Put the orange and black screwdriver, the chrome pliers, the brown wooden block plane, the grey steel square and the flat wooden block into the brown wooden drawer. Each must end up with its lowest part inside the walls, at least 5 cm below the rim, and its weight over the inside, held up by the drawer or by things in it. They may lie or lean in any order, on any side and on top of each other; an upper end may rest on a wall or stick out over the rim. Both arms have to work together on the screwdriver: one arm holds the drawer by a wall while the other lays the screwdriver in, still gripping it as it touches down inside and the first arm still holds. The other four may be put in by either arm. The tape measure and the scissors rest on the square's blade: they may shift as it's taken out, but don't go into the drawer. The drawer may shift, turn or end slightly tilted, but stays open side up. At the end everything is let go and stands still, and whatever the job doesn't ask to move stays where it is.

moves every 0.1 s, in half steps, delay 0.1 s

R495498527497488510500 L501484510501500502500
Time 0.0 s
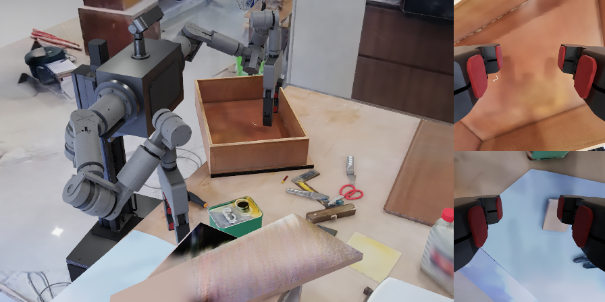C534 R462786545503600501536500407106e425717510 L549785738501600497467497405106e532720786

R490494555493478517500 L500468519502502506500
R489494589490460519500e609474574 L504454535503506509500e501432527
R491494613488446519500e619464598 L506444547503510509500e498420537
R497504611494436508500 L508450565503520508500
R507512604503434497500 L514460582504528505500
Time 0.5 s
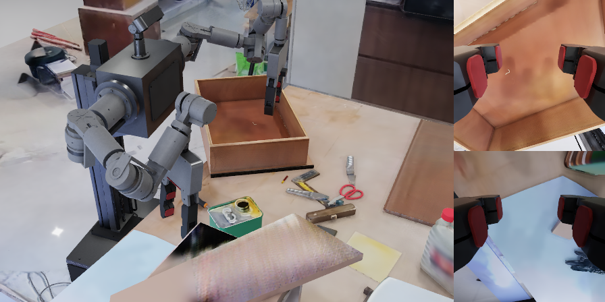C534 R460786569491599493570501428106e443715523 L552773749495600499460497409106e531710793

R511518592513436489500e515488518 L514482593503534501500
R513522585521436486500e489488487 L515498597499538498500e468480577
R518520581522438490500 L516504598499540498500e461480582
R517522579523440492500 L517504596499540498500
R517524579524440496500e488530491 L517506596499540498500
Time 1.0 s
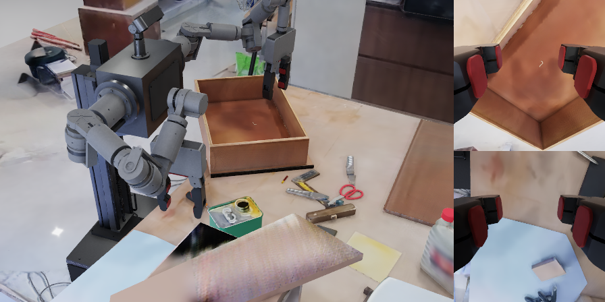C534 R462792592501600508598501481106e447717528 L556770775496600502430499429106e524704808

R518522581525440498500e493530498 L515508597499542498500
R518522581525440500500 L515506597499542498500
R517524579525438504500 L517506596497540499500e455484554
R517524579524440508500 L516506594497540499500e457482547
R517522579522440509500 L516506592497540499500
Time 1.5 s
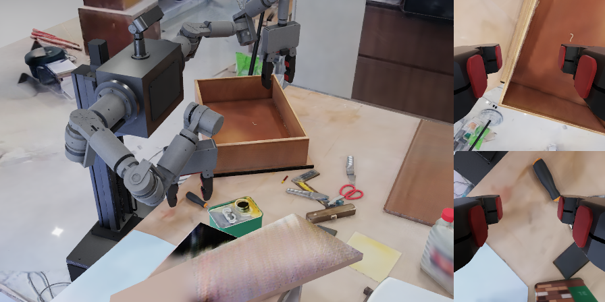C534 R466799613488595529592500539106e449726533 L561771801499600501408500460106e514702821

R515520571519444510500 L513506578497532499500
R513518566515452512500 L512504564499528498500
R509516550510462511500 L509504550500522500500
R506512542508468510500 L508504540500518500500
R505506521504484505500 L503504520500508500500
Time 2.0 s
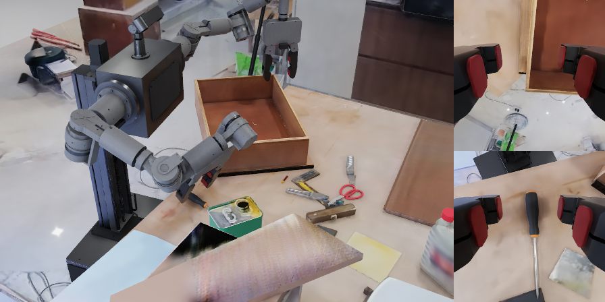C534 R469803630466588532568499574106e458729550 L564772817500600500401500484106e509700826

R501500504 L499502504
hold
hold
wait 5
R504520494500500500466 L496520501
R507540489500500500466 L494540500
